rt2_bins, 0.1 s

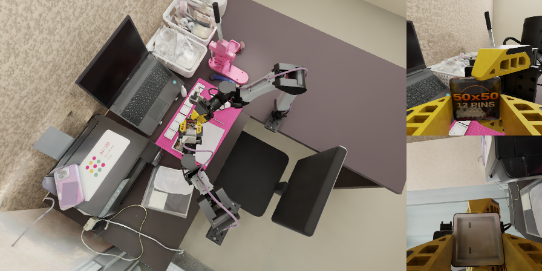R 334 -5 235, 35 94 3, -5 5 -100, 48. L 335 15 233, 41 -90 12, -91 -42 1, 48. Camera 145 247 1147, 13 -22 -97, -87 -49 0

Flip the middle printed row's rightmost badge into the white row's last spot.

0 128 128 128 128 128 128 145 128 128 128 128 128 128 138
